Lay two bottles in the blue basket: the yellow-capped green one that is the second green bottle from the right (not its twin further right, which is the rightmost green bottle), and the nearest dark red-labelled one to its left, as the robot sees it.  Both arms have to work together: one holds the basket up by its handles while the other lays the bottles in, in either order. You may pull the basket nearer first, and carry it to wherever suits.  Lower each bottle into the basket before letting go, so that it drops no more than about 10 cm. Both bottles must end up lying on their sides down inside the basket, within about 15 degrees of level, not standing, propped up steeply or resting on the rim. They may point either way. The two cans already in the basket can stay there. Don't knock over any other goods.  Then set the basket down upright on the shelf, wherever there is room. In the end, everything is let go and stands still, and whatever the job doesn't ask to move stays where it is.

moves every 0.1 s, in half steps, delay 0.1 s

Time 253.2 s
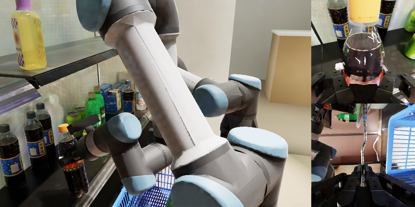C521 R501643469476511404503599510006 L433613425433560544555500583058

L537494515494500492490
L537494515495500491490
L537496515495500491490
L540496518495498491490
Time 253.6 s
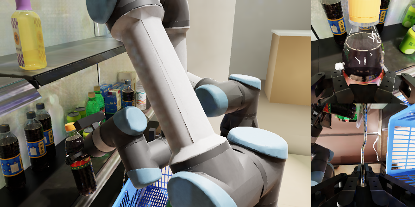C521 R501643469476511404503599510006 L437613426435563543555500583058

L544498519493498489490
L546498520493498489490
L544498519495498488490
L542498519496498489490
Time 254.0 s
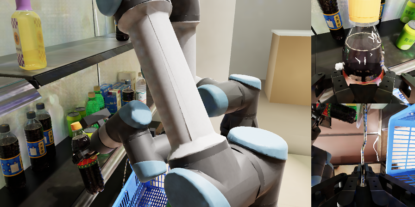C521 R501643469476511404503599510006 L442613428438567540555500584058

L534496515496498492490
L530498514496496492490
L528500513498494493490
L527500512499494492490
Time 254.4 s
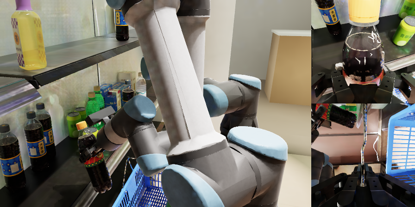C521 R501643469476511404503599510006 L447614430441571538553499585058

L525502510499492492490
L524502509501492493490
L521502509499492494490
L521500509499494494490
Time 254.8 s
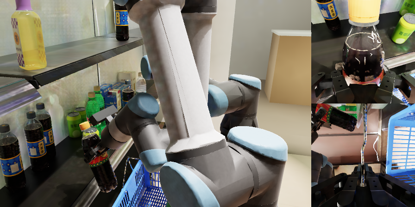C521 R501643469476511404503599510006 L450615431442573536550498586058

L518500510499494494490
L516500508501496496490
L513500506
L511500506503494497490
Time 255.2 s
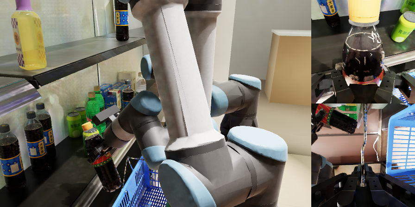C521 R501643469476511404503599510006 L452615432443574534548497587058

L509502505503492497490
L507502504503490497490
L507502504503490497490
L507502504503492497490
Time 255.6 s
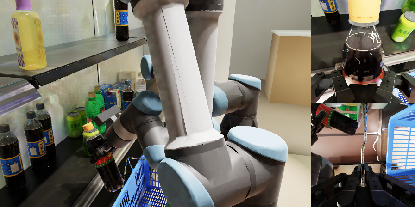C521 R501643469476511404503599510006 L453616432443575533545495589058

L506502505501492498490
L505502504501492498490
L505502504501492498490
L505502504503492497490
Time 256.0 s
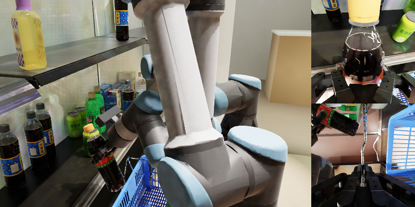C521 R501643469476511404503599510006 L454617433442575532542495590058

L506502502503492497490
L506504502503492497490
L506504502503492497490
L505502504501492498490
